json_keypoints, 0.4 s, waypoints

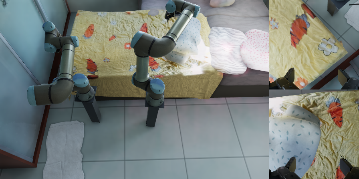R 533 -401 943, 15 1 -99, -9 100 0, 88. L 249 465 838, 25 0 -97, -73 66 -19, 87. Camera -801 -195 2011, 52 4 -85, 9 -100 0
{"right": {"points": [515.9, -401.7, 1061.9, 538.0, -454.2, 943.4, 528.7, -347.0, 943.0]}, "left": {"points": [219.0, 464.4, 953.8, 210.0, 500.2, 827.6, 288.2, 429.5, 847.6]}}

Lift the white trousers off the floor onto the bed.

{"right": {"points": [591.2, -417.4, 1048.2, 598.3, -470.7, 928.2, 585.3, -363.9, 928.3]}, "left": {"points": [156.6, 516.8, 876.3, 120.3, 521.6, 750.1, 224.4, 500.2, 764.9]}}
